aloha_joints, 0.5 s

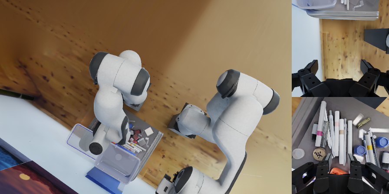R joints -17 -10 23 -165 0 143 116, 290 -219 77, -22 -9 -97, -41 91 1, 34. L joints -1 -42 0 -153 1 114 46, 340 224 318, 4 1 -100, -100 4 -4, 85. Camera 139 -35 1259, -14 -8 -99, -49 87 0
[-0.017, -0.727, 0.000, -2.662, 0.010, 1.981, 0.801, 1.00, -0.295, -0.174, 0.405, -2.888, 0.002, 2.503, 2.021, 0.40]

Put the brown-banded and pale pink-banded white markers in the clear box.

[-0.017, -0.727, 0.000, -2.662, 0.010, 1.981, 0.801, 1.00, -0.315, -0.131, 0.413, -2.904, -0.048, 2.554, 2.064, 0.40]
